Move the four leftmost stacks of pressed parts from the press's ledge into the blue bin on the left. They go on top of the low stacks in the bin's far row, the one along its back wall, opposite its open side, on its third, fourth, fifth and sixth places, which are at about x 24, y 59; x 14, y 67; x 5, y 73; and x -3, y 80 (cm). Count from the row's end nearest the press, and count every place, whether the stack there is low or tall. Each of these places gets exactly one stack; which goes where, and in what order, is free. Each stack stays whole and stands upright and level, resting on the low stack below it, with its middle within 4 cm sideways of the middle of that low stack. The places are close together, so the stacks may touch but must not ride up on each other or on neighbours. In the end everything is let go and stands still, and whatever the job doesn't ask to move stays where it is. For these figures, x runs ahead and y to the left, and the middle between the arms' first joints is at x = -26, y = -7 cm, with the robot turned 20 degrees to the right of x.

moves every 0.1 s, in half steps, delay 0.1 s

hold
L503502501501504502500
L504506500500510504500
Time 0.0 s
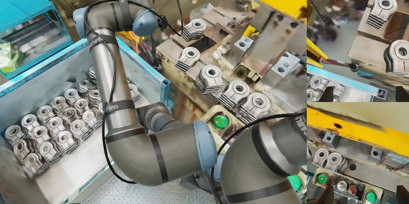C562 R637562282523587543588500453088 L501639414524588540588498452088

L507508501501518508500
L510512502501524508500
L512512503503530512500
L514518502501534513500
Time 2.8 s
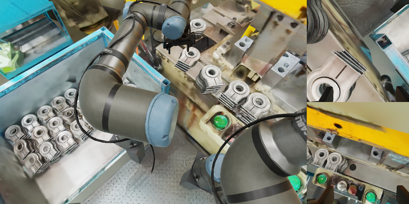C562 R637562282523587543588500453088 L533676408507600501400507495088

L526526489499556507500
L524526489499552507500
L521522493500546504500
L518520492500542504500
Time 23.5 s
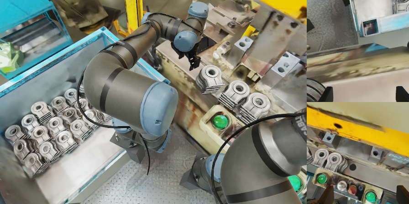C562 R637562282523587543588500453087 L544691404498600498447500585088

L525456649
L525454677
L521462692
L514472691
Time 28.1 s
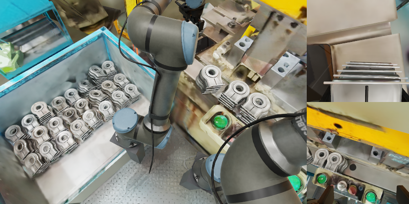C562 R637562282523587543588500453087 L556692467497600497446501584085

L501494502
hold
hold
hold
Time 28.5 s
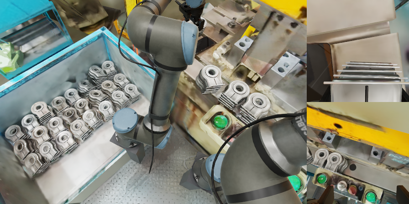C562 R637562282523587543588500453087 L557691467498600498446500584085

hold
L498498496500498500490
L493492484500490500490
L484484464500480500490
L472478442498470501490
L465472426500462500490
L457468410500456500490
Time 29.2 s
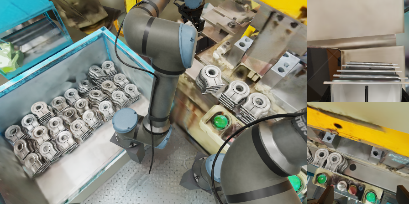C562 R637562282523587543588500453087 L554687460498600498436500577085

L452470394500448500490
L448474385498444501490
L447482377498440501490
L444488371498440501490
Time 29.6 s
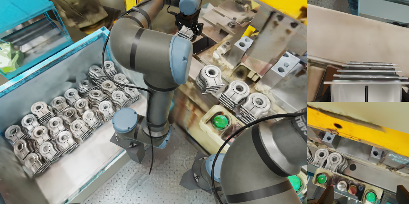C562 R637562282523587543588500453087 L545682441498600498415500552085

L445496369500438500490
L446506371500438500490
L451514377500440500490
L455520384498444501490
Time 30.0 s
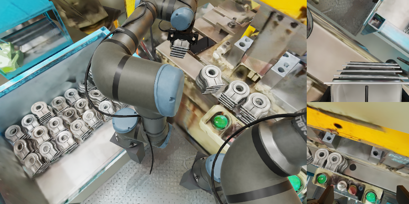C562 R637562282523587543588500453087 L536680418499600498401500516085

L460524395498450501490
L465528408498456501490
L473528425500464500490
L480522445500472500490
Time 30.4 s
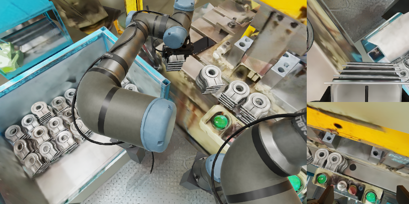C562 R637562282523587543588500453087 L529684400500600497401500485085

L487516466500484500490
L493508485498492501490
L498506495
L497504499
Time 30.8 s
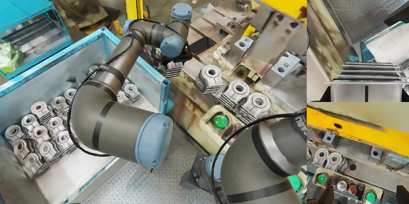C562 R637562282523587543588500453087 L527686394500600498403500475085

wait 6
L495502502
L476508515500496500490
L450514531500492500490
L419520545500488500490
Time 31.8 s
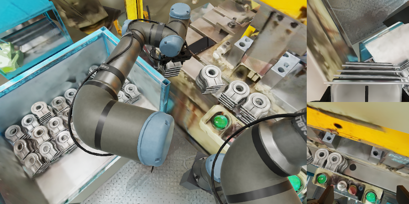C562 R637562282523587543588500453087 L524687395500600497403499474085

L392524553502484499490
L369530555502480499490
L349534550502478499490
L334538540500476500490
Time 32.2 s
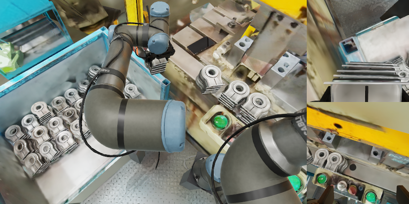C562 R637562282523587543588500453087 L504692405501600497407500464085

L320540524500474500490
L316542506500474500490
L317540488500474500490
L325540471500474500490
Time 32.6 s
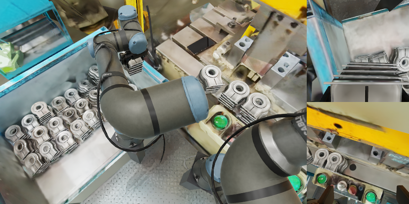C562 R637562282523587543588500453087 L472700408501600497414500449085

L335538456500474500490
L352536444500476500490
L372532439502478499490
L392528441502482499490
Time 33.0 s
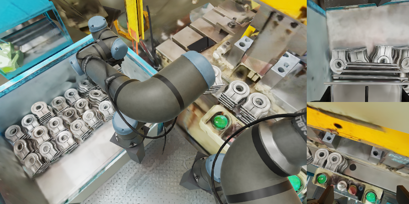C562 R637562282523587543588500453087 L443706400502600497423500436085

L417524447502484499490
L440516459501488502490
L466510474501492502490
L483504488
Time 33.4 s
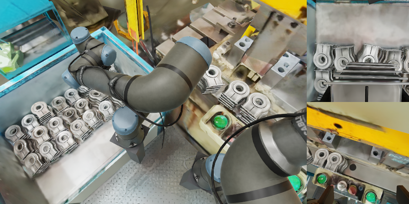C562 R637562282523587543588500453087 L428710391502600498429500429085

L497502497
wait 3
L493500503
L474502510
L444504521
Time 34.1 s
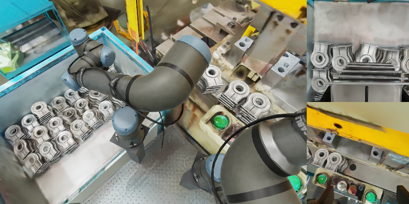C562 R637562282523587543588500453087 L426711390502600498430500429085

L409508532
L380520536
L357536538
L336552536
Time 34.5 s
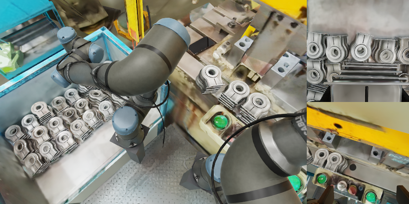C562 R637562282523587543588500453087 L407715396502600498430500429085

L323572531
L316592524
L317614512
L322630503
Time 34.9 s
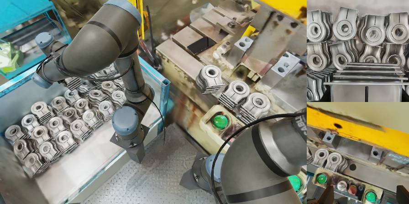C562 R637562282523587543588500453087 L378728401502600498430500429085

L336644491
L352650483
L375648475
L396638472
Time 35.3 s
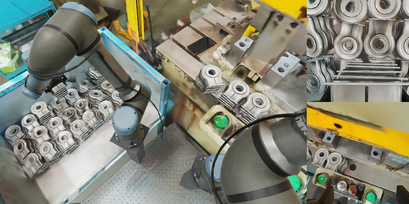C562 R637562282523587543588500453087 L350754399502600498430500429085

L420620473
L442592478
L465558485
L483524492
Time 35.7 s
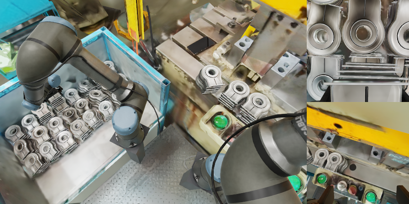C562 R637562282523587543588500453087 L336774395502600498430500429085

L495506498
hold
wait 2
L497524499
L497570499
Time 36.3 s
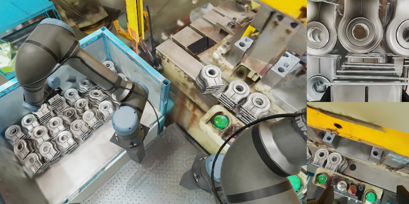C562 R637562282523587543588500453087 L334777394502600498430500429085

L502590499
L502560499
L500518500
hold
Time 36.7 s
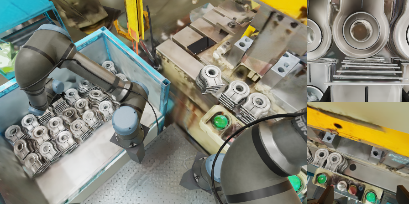C562 R637562282523587543588500453087 L335788394502600498430500429085

hold
hold
hold
L499498498499502498514
L500500500
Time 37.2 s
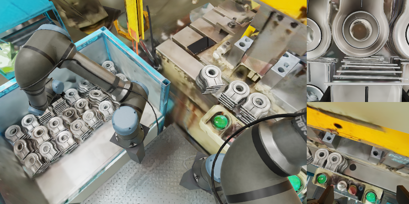C562 R637562282523587543588500453087 L335788394502600498430500429085

L500500500
hold
hold
hold
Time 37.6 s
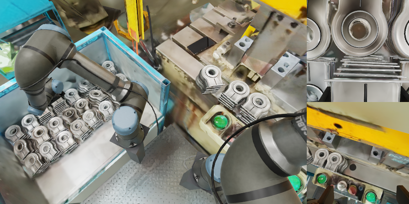C562 R637562282523587543588500453087 L334788394502600498429500429088

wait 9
L500478496
L501422488
L507350477
L520298467
L537290461
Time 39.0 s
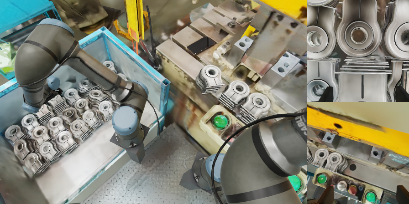C562 R637562282523587543588500453087 L336771392503600498429501430088

L545318462
L536378473
L518444486
L503484497
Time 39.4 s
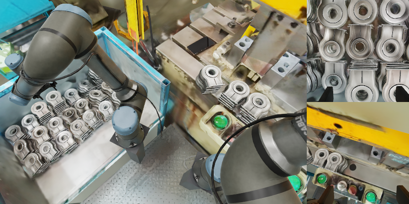C562 R637562282523587543588500453087 L343743386503600498429501430088

hold
hold
L497498499
L497498499
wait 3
L506492508
L529478535501504502500
L566454573500508500500
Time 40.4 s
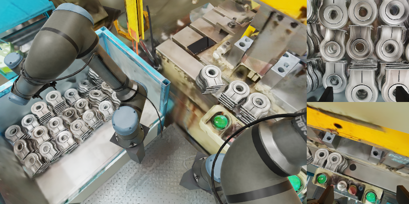C562 R637562282523587543588500453087 L344740388502600498429500430088

L613434609500514500500
L653414631500518500500
L694404639500522500500
L730394631499526498500
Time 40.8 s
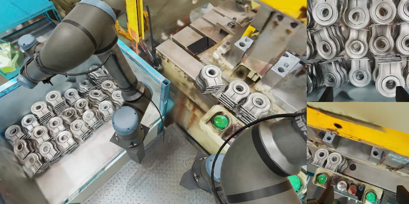C562 R637562282523587543588500453087 L364728406502600498423500436088

L764392614499528498500
L678430565500518500500
L690434542500518500500
L720430522500520500500
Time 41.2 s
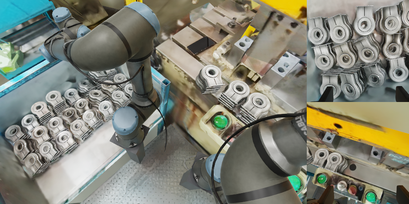C562 R637562282523587543588500453087 L403711424501600498415500448088

L699438518500520500500
L692444493500518500500
L706446466499522498500
L771428435499528498500
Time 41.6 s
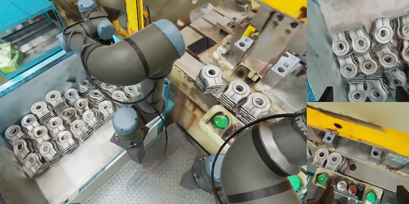C562 R637562282523587543588500453087 L439700426501600498409500459088

L736442411499528498500
L701454396498524501500
L663466394498522501500
L625476402500516500500
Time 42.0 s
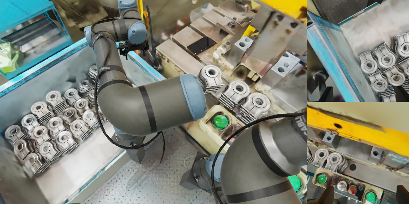C562 R637562282523587543588500453087 L480689410501600497403500475088

L586486422499512498500
L552494450499508498500
L522500477
L507502492
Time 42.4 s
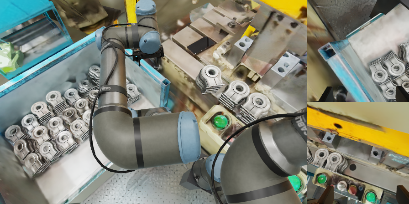C562 R637562282523587543588500453087 L495685398501600497402500482088

L501504497
L501504497
L501504497
hold
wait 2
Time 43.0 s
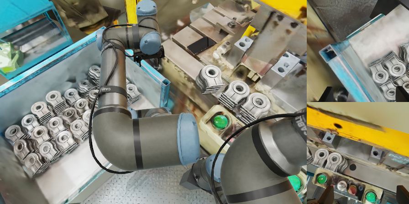C562 R637562282523587543588500453087 L496686397501600497402500482088

hold
L507498501
L528496503
L560490506
L593484506
L622480502501502502500
L645480492
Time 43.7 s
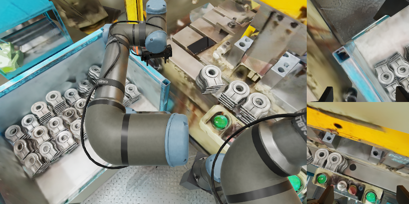C562 R637562282523587543588500453087 L507684398501600497402500482088

L664480475
L678482457500502500500
L684486437
L681490419502504499500
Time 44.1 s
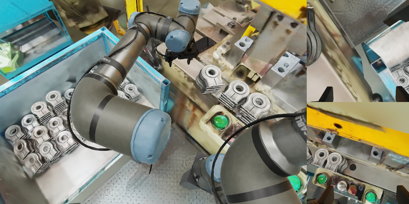C562 R637562282523587543588500453087 L537681392500600497401499483088

L670492404
L649494398
L624498405
L591500420500502500500
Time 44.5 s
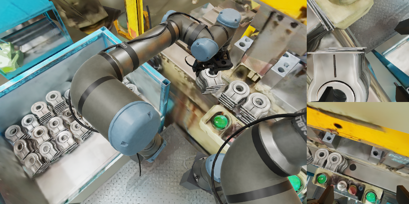C562 R637562282523587543588500453087 L567680375500600497401500485088

L556500449
L525498478
L509498496
L503498501
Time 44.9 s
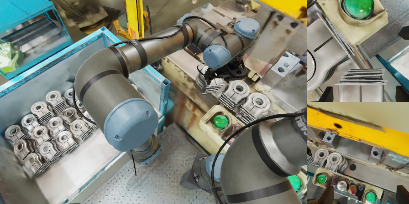C562 R637562282523587543588500453087 L576681366500600497401499486088

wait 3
L504528518
L502586548
L497612556
L494576536
